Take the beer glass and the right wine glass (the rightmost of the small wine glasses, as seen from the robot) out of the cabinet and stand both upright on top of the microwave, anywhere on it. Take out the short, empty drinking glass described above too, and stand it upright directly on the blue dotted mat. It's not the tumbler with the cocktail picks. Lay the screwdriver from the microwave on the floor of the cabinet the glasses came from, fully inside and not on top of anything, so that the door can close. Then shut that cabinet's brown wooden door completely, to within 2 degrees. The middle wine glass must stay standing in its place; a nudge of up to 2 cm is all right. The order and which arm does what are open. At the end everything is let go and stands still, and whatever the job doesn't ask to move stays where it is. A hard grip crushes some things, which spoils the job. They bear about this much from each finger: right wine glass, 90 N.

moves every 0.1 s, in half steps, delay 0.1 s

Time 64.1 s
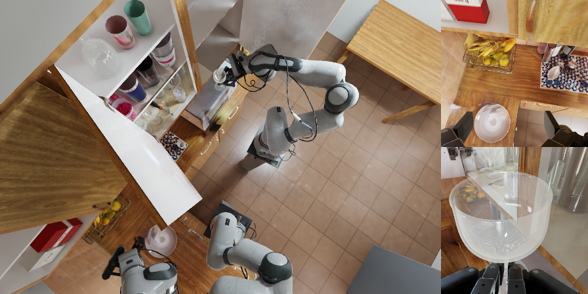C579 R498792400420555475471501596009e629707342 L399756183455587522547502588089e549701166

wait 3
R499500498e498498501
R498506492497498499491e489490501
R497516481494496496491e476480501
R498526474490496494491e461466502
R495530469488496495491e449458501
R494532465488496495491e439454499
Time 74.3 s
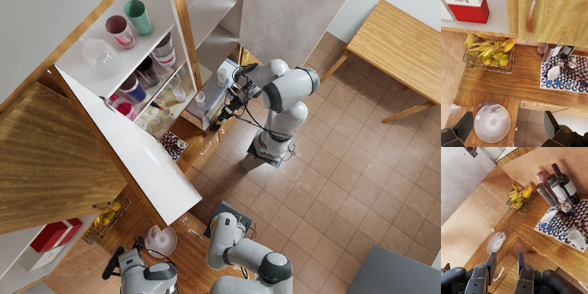C579 R500817353431541440477566571032e574686339 L399756183455587522547502588089e549701166

R530448514515482499500e634504468
R532452528521486498500e626514456
R533456539527492495500e619522446
R534458550531496495500e611530439
R535460556534500496500e600536436
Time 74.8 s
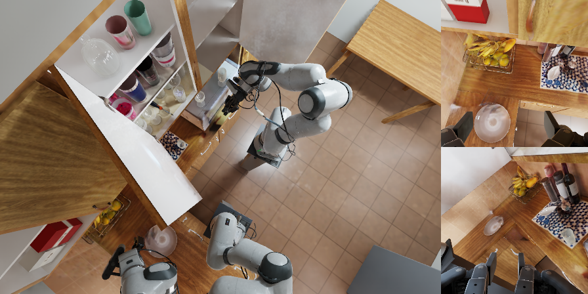C579 R507805361438552442470552580032e603689330 L399756183455587522547502588089e549701166

R536458562534504496500e586542436
R536458567536506495500e576544432
R536458567536508495500e566546435
R535458565533512494500e554546439
R533458562531514495500e543544440
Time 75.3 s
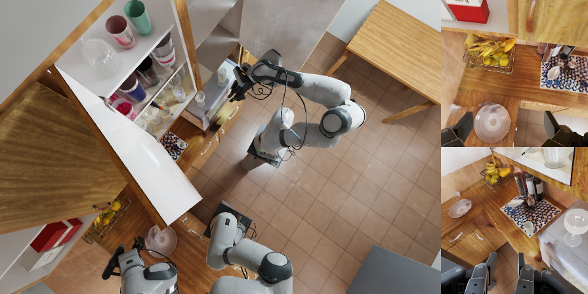C579 R516793379437570465475524594032e624700314 L399756183455587522547502588089e549701166

R532460553529512496500e535542446
R529464544525510496500e527536455
R524470535519510497500e518528464
R518478527513508498500e511520474
R512490514508504498500e505512484
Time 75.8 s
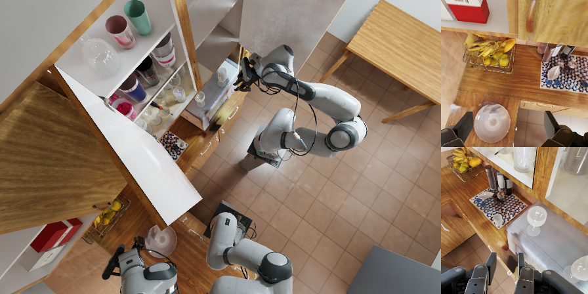C579 R523783391436576488485503599032e632709302 L399756183455587522547502588089e549701166

R505496504e504504494
R501500502
hold
hold
hold
R521492494501502497500 L506500517503508501500
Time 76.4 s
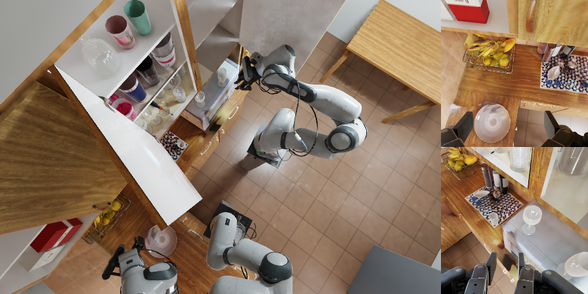C579 R523783392436577490485500599032e633712298 L399756183455587522547502588089e549702165

R542482485500502496500 L512502532503514501500
R576468468501504493495 L522504556507524501488
R594460459502504490495 L528504569508532503488
R610454451503504487492 L533502578511536504480
R616450450501504488500 L534504579511538504490
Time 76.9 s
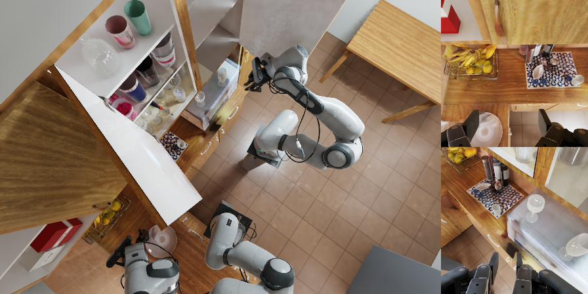C579 R543775385442581494489500599026e631722281 L405756198461584536566499575077e549705158

R620450459502504490493 L532504580510538502482
R621454465501502493500 L530504581510538502491
R622460476502500495493 L531502579511538504483
R625462486 L533502578513540503492
R627466498503498501493 L533502578511540504484
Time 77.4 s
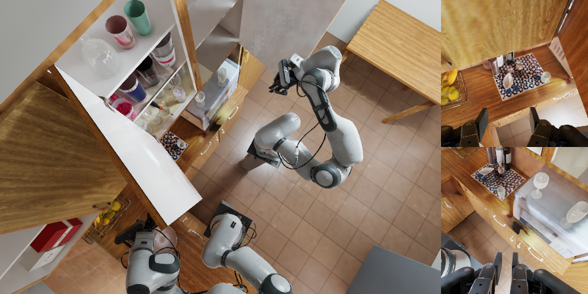C579 R572764377447585497492498600016e626733265 L413757217474580554587496549053e545708146

R629468506504498503500 L531502579510538502492
R628474522503498505494 L530502577510538502483
R625478531504496507500 L527504576510540502491
R620484547504494512495 L528502578510538502483
R617484553503494514500 L529502579510538502492
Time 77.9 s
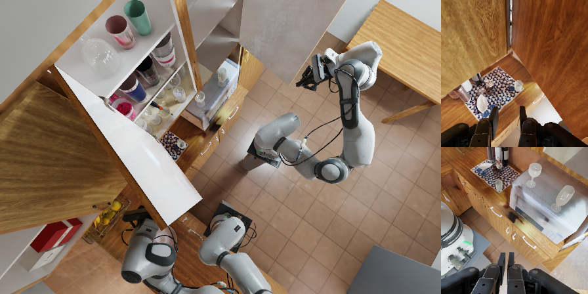C579 R606757382443582501491493599008e629732271 L422759238494574567599496513030e531709136

R600486573499490516494 L529502579511538504483
R583484588497488517500 L527504580510538502491
R528486607492488520500 L526502577510536502484
R483488612489488522500 L524502573510534502492
R445496595488488515500 L516500554507524501489
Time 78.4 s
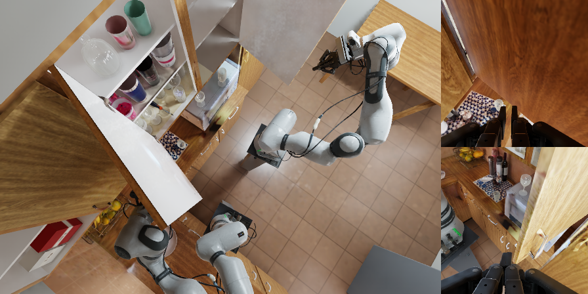C579 R623754404430571494485493599002e643728296 L431759259517569571597499477008e511705133

R435496580488490511500 L512502541504518500500
R448496551491494509498 L505500518503508501500
R464498536495496507498 L500500504
R487498514
hold
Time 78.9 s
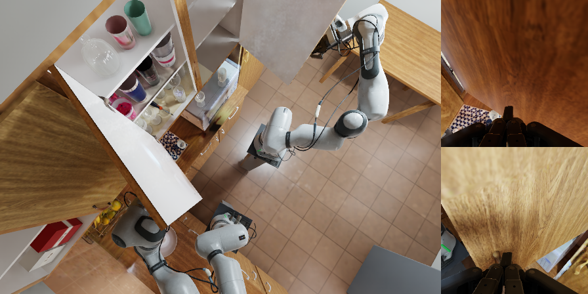C579 R609754421425564483477500597002e647726317 L432760266524567570595500468000e501703134

R504498498
hold
hold
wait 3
R491500487500502500498 L513500509
R480500474 L525500519500496500500
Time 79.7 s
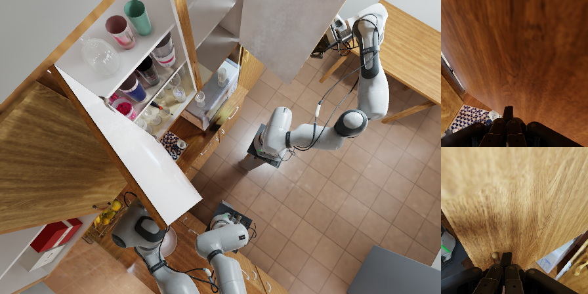C579 R609753420425564483478500597002e646725315 L434760266525567570594500467000e502703134

R466500464501506497498 L535500529500492500500
R460500464501506497498 L539502532500492500500
R450500458500508500498 L547502539500488500500
R443500450500510500498 L557500550500484500500
R432502445502514499498 L566500568500480500500
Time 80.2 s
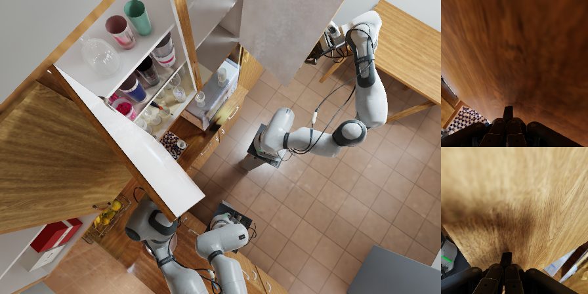C579 R598753410425565487483501599002e643725301 L444760275518567572597500476000e505702135

R424502440501516497498 L565500575500478500500
R408502439501518497498 L552500584501476502500
R404500443503518496498 L546500591500476500500
R395500448504520498498 L535500596500476500500
R392500451501520497498 L528498600500476500500
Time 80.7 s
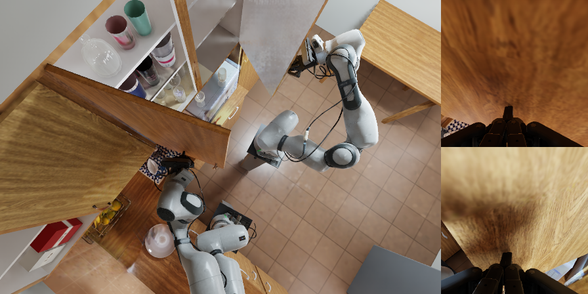C579 R575753395426567498498500600002e635728280 L458760297502567575600500498000e506696146

R388502460501520497498 L516498602500476500500
R387500468501518497498 L510500603498476501500
R385500477501518497498 L497498600500476500500
R384498483501518497498 L490498595500478500500
R385498494503520496498 L480498584500480500500
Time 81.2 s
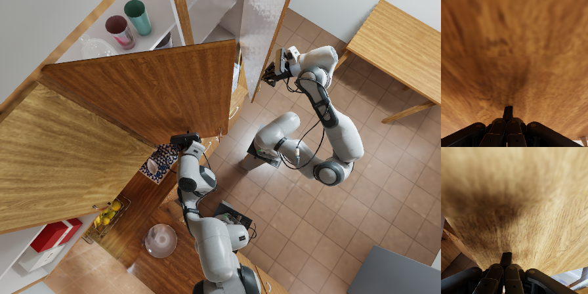C579 R548754387428569509513501599002e628732269 L460760320487567573598499517000e506686170

R386498497501518497498 L478498576498480501500
R394498504501516497498 L476498568499482503500
R398498511501516497498 L475498562500484500500
R406498518501516497498 L474498554500486500500
R412498518501514497498 L473498549501488502500
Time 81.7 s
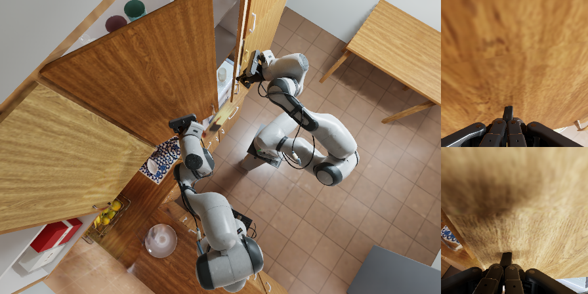C579 R518754388433571521529500596002e626722274 L453760338475567570594500534000e508684192

R423496521500512500498 L475498544500490500500
R426496522500512500498 L478500540500490500500
R436496524500510500498e459436539 L478500536500490500500
R440496524501510497498e454442532 L478498531500492500500
R447494524501510497498 L480498528500494500500
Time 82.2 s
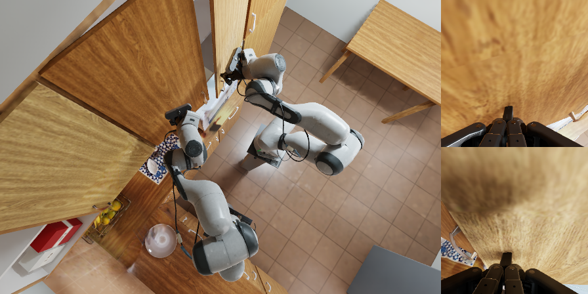C579 R501754394436572526538500593002e619707285 L448760347469567567591500542000e505685201

R449496524502510499498 L481498525500494500500
R452496520500508500498 L482500522500494500500
R456498520500506500498 L484500522500494500500
R463494519500506500498 L493498513
R465496520500506500498 L499498507
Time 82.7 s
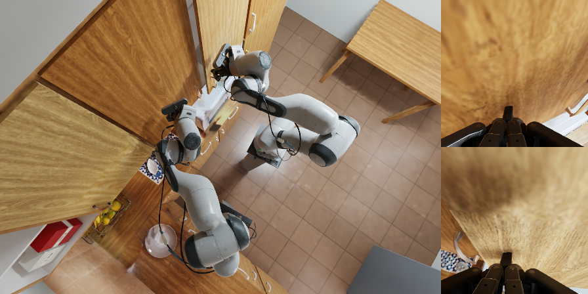C579 R490754400439573531545500589002e609696293 L443760352465567565588500547000e499685205

R470496515
R474496515502504499498
R478494514
R479496511502504499498
R488496508
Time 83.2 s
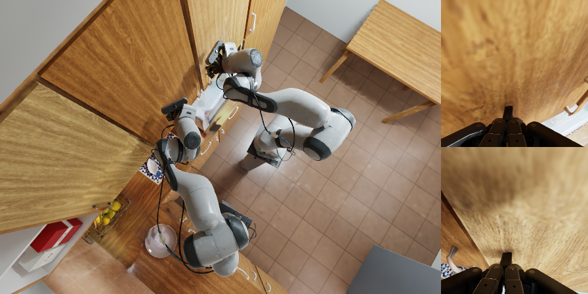C579 R483754403440573533548500588002e602691298 L443760352465567565588500547000e498685206

R496496502
R502496499
R502496499
hold
hold
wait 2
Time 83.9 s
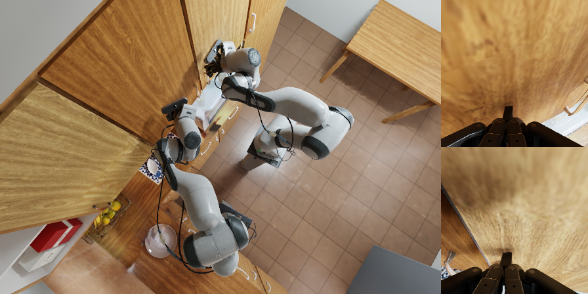C579 R482754404441573533549499587002e600691298 L443760352465567565588500547000e498686206

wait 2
R499500503
R496502506 L498500501
R496502506 L496500502
R495502507 L496500502
R496500505 L496500502
R496500505 L496500502
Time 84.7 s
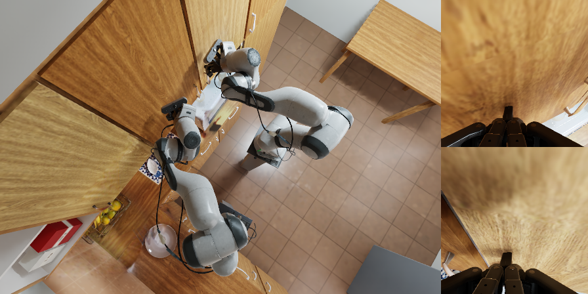C579 R481754405441573534549499587002e600690299 L443760353465567565588500547000e497686206

R496500505 L495500503
R496500505 L493498504
R494500505 L492498502
R500500500 L500500500
hold
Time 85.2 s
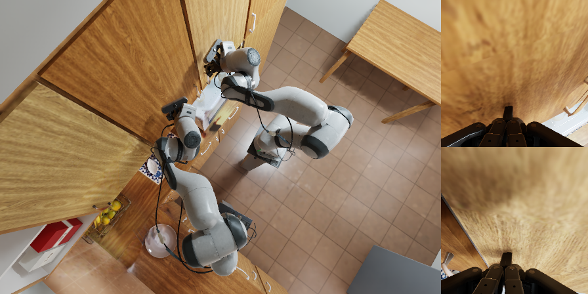C579 R481754405441573534549499587002e600690299 L443760353465567565588500547000e497686206

hold
hold
hold
R518494495500500500514 L508496480500500500514
R533488490500500500507 L519492461500500500509
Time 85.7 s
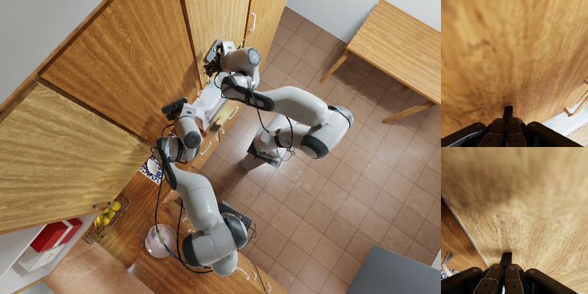C579 R482754405441573534549499587004e601691298 L443760353465567565588500547002e499686205

R560478481500500500521 L534486429500500500524
R572474479500500500512 L543482413500500500514
R564478481499500498523 L534486422500500500524
R551486485499500498514 L526490440500500500514
R522494495499500498510 L511496472499500498510
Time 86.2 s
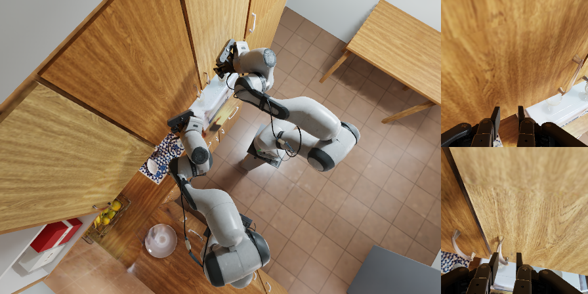C579 R496748401441573534549499587030e610699287 L451757336465567565588500547029e515684193

R509500500 L504498489
hold
hold
hold
hold
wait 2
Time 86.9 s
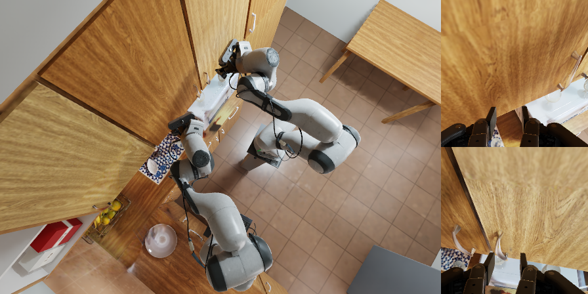C579 R498748400441574534549499587037e611701285 L452756334465567565588500547036e517684190

hold
hold
hold
hold
hold
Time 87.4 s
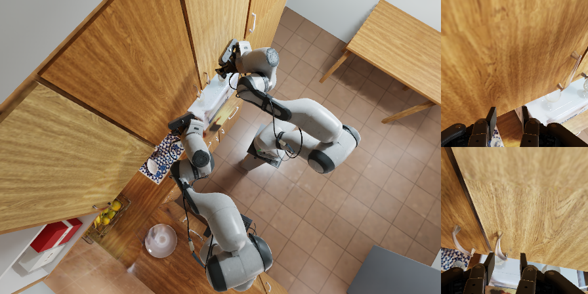C579 R498748400441574534549499587037e611701285 L452756334465567565588500547036e517684190

hold
hold
hold
hold
hold
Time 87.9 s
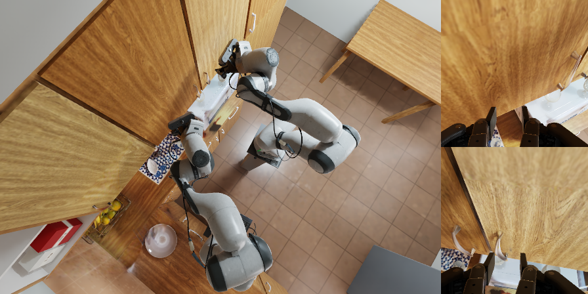C579 R498748400441574534549499587037e611701285 L452756334465567565588500547036e517684190

hold
hold
hold
hold
hold
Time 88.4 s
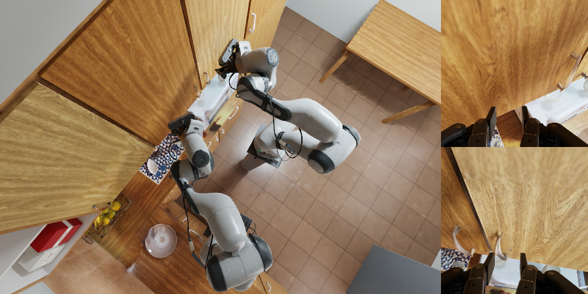C579 R498748400441574534549499587037e611701285 L452756334465567565588500547036e517684190

done
